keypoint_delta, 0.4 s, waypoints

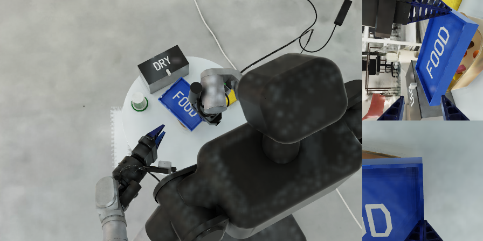R 81 1272 374, 0 100 5, 72 4 -70, 3. L -61 1208 313, 57 29 77, 1 94 -35, 39. Camera 1377, 0 96 28, 100 0 0

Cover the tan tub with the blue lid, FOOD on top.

R489502501508501489496499491 L501499499498505501499496503
